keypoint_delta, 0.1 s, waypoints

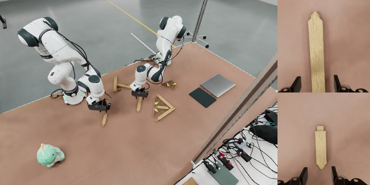R -276 1003 698, 0 100 0, -100 0 8, 45. L 17 1053 872, -2 100 2, -99 -2 15, 59. Camera 1104, 0 75 67, 100 -1 0

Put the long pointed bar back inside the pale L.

R500500500495500500504500499 L497509497505503496505499494
